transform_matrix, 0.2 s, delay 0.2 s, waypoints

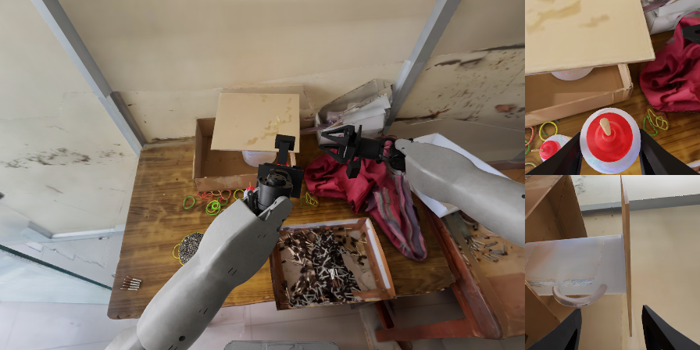R 657 -105 212, 28 96 -5, 10 2 99, 49. L 540 21 221, 72 -13 -68, -18 -98 0, 43. Base. Head 0 57. Camera 161 60 780, 56 2 -83, 1 -100 -2
right matrix: -0.954 0.102 0.281 0.657 0.285 0.023 0.958 -0.105 0.091 0.995 -0.051 0.212; gripper: 0.049
left matrix: 0.669 -0.179 0.722 0.540 -0.124 -0.984 -0.129 0.021 0.733 -0.003 -0.680 0.221; gripper: 0.043
base: 0.000 0.000 0.000
head: 0.000 0.993

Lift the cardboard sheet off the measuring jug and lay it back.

right matrix: -0.957 0.065 0.283 0.660 0.284 0.005 0.959 -0.093 0.060 0.998 -0.023 0.206; gripper: 0.050
left matrix: 0.679 -0.173 0.713 0.537 -0.110 -0.985 -0.134 0.015 0.726 0.012 -0.688 0.220; gripper: 0.032
